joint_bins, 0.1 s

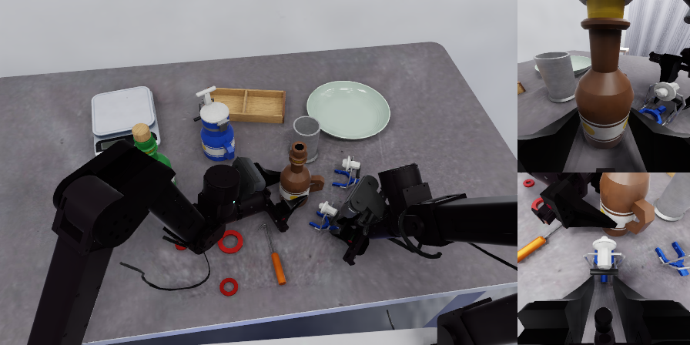R joints 13 79 23 1 -23 -32, 258 -180 18, 40 50 -77, 78 -62 0, 28. L joints -42 131 57 61 24 7, 351 -103 36, 38 -90 -22, -92 -39 1, 62. Camera -117 14 717, 60 -6 -80, -10 -100 0

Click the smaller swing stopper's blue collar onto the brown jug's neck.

128 128 127 130 128 128 0 128 128 128 128 128 128 60
